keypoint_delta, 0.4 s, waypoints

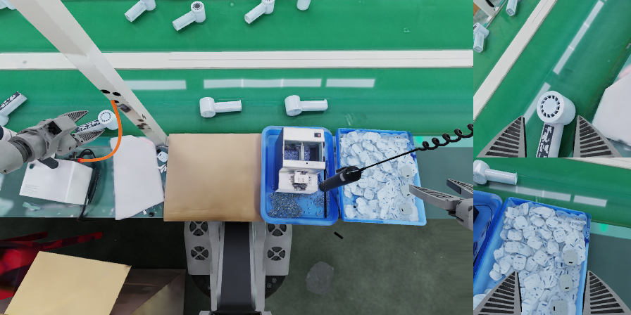R 498 592 96, 0 88 48, 99 -7 14, 86. L -499 698 332, 14 75 65, 55 49 -68, 66. Camera 792, -1 96 29, 100 1 0

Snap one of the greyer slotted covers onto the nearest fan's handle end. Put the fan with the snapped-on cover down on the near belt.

R538574503532518442469527444 L475493536461524447509540465
